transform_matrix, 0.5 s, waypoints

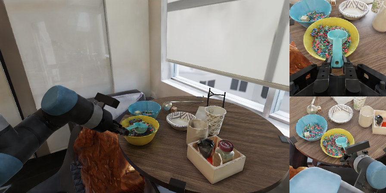R 464 -210 103, 70 -6 -71, -8 -100 0, 20. Camera 85 -599 462, 74 55 -38, 58 -81 -4
matrix: 0.706 -0.079 0.703 0.464 -0.056 -0.997 -0.055 -0.210 0.706 0.000 -0.709 0.103; gripper: 0.020

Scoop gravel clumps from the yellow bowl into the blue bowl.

matrix: 0.656 -0.109 0.747 0.461 -0.078 -0.994 -0.077 -0.209 0.751 -0.007 -0.661 0.089; gripper: 0.000
